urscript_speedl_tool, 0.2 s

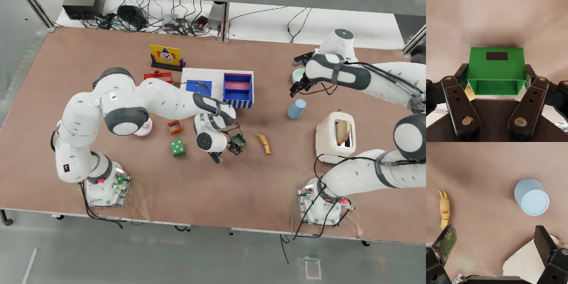R 431 953 678, -11 99 -2, 86 11 49, 85. L 140 1147 500, 46 82 34, -59 0 81, 66. Camera 1190, 2 92 40, 100 -2 0

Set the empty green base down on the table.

speedl(in_tool([-0.016, 0.070, 0.019, -0.09, -0.04, -0.40]), a=5) # right
rq_move(0) # right
speedl(in_tool([-0.001, -0.001, -0.002, 0.00, 0.00, 0.00]), a=5) # left
rq_move(178) # left
